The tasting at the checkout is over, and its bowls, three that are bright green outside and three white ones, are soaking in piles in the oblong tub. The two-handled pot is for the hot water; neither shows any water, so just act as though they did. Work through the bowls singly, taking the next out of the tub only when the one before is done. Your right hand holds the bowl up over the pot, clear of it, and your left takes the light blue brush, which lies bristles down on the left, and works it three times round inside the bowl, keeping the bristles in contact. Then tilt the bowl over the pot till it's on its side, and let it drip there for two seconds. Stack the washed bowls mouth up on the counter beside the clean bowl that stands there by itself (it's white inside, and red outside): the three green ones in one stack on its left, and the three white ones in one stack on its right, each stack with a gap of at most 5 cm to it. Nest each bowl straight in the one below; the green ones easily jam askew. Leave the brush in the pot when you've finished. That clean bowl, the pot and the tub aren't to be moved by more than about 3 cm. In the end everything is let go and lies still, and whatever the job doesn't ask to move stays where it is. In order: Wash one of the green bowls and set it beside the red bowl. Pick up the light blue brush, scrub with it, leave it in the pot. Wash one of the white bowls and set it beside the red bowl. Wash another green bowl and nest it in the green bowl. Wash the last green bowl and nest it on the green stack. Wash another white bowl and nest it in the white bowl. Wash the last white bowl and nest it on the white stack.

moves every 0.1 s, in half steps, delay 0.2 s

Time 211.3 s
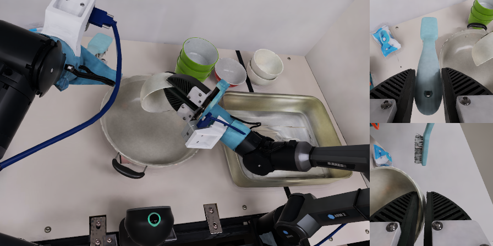C554 R531628360421498561518404520009 L487613346514574566598500480031

hold
hold
hold
hold
hold
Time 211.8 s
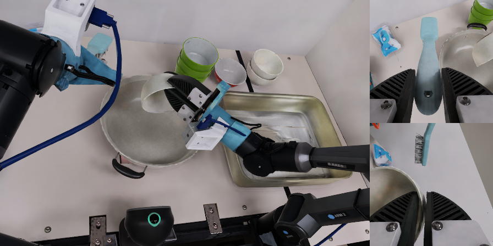C554 R531628360421498561517403519009 L487613346514574566598500480031

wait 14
R502500531487506502492
R505500560477512504492
R505500562475514503492
R511502573471516505492
R513506580467518504492
R514508568471516503492
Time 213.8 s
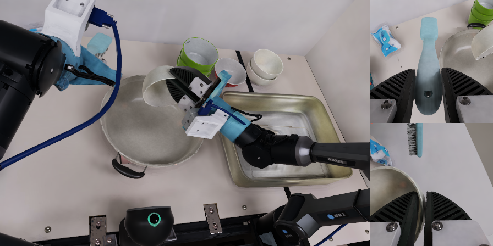C554 R532627367425502566522406528009 L487613346514574566598500480031

R518510568471516505492
R522510575468520506492
R520510565473516505492
R526506566472518507492
R533506571468522508492
